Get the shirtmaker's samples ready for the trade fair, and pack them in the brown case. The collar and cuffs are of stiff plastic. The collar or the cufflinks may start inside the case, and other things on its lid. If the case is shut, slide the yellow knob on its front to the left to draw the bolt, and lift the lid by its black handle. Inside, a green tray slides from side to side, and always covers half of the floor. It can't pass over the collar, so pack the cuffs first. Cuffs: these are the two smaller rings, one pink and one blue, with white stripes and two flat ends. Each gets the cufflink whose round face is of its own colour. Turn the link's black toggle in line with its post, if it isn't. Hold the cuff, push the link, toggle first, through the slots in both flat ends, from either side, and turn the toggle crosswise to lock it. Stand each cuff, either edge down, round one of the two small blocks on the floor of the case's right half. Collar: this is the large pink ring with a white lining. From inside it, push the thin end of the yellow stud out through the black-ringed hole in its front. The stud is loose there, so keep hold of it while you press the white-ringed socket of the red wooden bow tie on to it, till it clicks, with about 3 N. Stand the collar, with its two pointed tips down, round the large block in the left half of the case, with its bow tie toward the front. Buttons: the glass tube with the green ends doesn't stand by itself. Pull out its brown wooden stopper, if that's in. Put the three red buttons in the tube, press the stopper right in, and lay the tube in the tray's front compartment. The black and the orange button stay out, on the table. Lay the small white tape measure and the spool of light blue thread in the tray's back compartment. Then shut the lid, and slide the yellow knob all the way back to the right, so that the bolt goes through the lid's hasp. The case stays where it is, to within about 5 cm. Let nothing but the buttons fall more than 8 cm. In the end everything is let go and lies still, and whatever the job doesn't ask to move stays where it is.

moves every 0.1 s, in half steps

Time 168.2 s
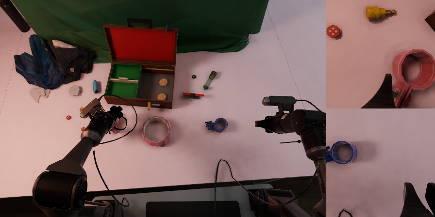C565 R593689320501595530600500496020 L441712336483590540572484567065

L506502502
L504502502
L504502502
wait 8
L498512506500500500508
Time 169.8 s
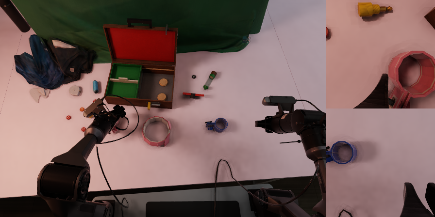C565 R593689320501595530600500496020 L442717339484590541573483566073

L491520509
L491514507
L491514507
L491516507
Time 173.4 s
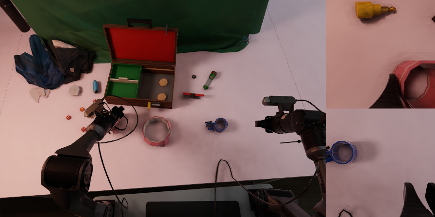C565 R593689320501595530600500496020 L440722341483590541573483566056

L500500500500500500494
L500500500500500500504
L500484500
L502470500
L516444507500510500500
L531420516502520500500
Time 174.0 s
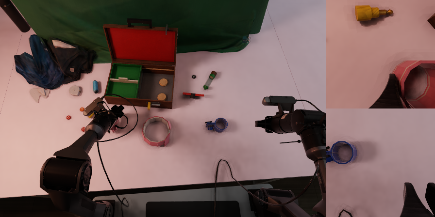C565 R593689320501595530600500496020 L441718342484590540574484565056

L552410528502532500500
L570414535502542500500
L578424536502548500500
L580430534500550500500
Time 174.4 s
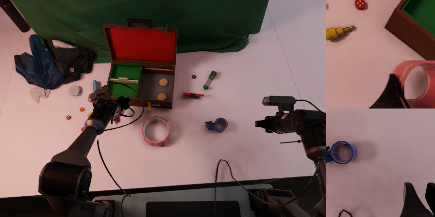C565 R593689320501595530600500496020 L450706348493590544586484548056

L580438534500550500500
L582446534500550500500
L559468520500534498500
L559474520500534498500
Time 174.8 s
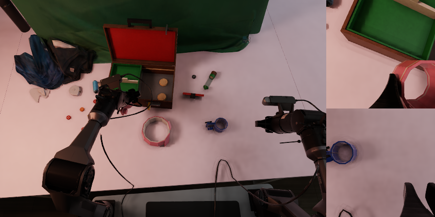C565 R593689320501595530600500496020 L461699353504590544595483526056

L564474525498538500500
L578472532500548500500
L584472532500552500500
L586480532500552498500
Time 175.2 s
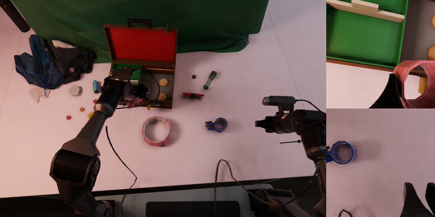C565 R593689320501595530600500496020 L471696359513590541599484503056

L584486532500550498500
L584494530500550498500
L584498530502552498500
L586504530502552498500
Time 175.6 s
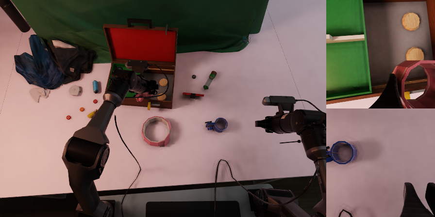C565 R593689320501595530600500496020 L483697365524590536596484477056

L586510530502552498500
L578524526500546498500
L569532519500540498500
L547522509500528498500
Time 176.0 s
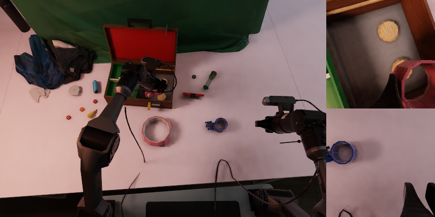C565 R593689320501595530600500496020 L493703370531590529588483456056

L532522502502516498500
L520520499502510496500
L516522501502506496500
L516524501502504496500
